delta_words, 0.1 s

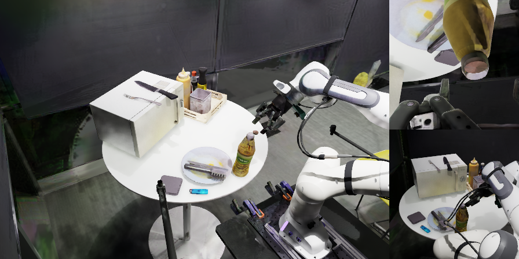R 275 753 951, -64 74 -22, 32 0 -95, 69. Camera 1031, 0 63 78, 100 0 0

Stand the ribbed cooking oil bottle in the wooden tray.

R right 0 tipaway 0 close 1
